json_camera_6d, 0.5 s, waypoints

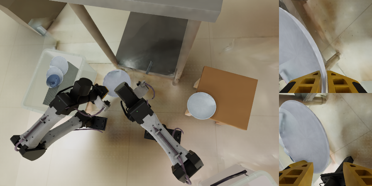R -62 7 761, -26 -23 94, 60 72 35, 36. L -181 -7 820, 56 -18 81, -56 63 53, 4. Camera 1126, -14 -23 -96
{"right": {"position": [-0.062, 0.007, 0.761], "rotation": [0.758, -0.650, 0.051, 0.597, 0.723, 0.349], "gripper": 0.036}, "left": {"position": [-0.181, -0.007, 0.820], "rotation": [0.609, 0.752, -0.251, -0.563, 0.633, 0.531], "gripper": 0.004}}

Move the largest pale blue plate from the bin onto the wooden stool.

{"right": {"position": [-0.078, -0.001, 0.802], "rotation": [0.757, -0.651, 0.052, 0.597, 0.723, 0.347], "gripper": 0.036}, "left": {"position": [-0.181, -0.006, 0.820], "rotation": [0.609, 0.751, -0.254, -0.562, 0.635, 0.531], "gripper": 0.000}}
